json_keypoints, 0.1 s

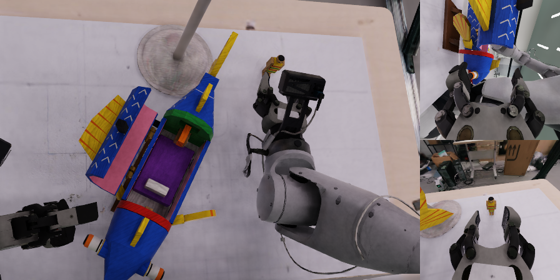R 480 -180 72, 96 -13 -25, -14 -99 0, 52. L 232 178 174, 20 -95 -24, 1 -24 97, 89. Camera 147 199 852, 26 -28 -92, -8 -96 27
{"right": {"points": [365.3, -163.7, 102.7, 485.3, -144.0, 72.4, 475.4, -215.2, 72.2]}, "left": {"points": [208.1, 292.4, 202.3, 232.2, 165.1, 226.6, 231.5, 191.6, 120.6]}}

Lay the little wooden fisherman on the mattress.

{"right": {"points": [378.8, -165.3, 99.6, 498.8, -145.6, 69.1, 488.7, -217.3, 69.0]}, "left": {"points": [208.0, 292.5, 202.3, 232.2, 165.1, 226.9, 231.5, 191.8, 120.4]}}
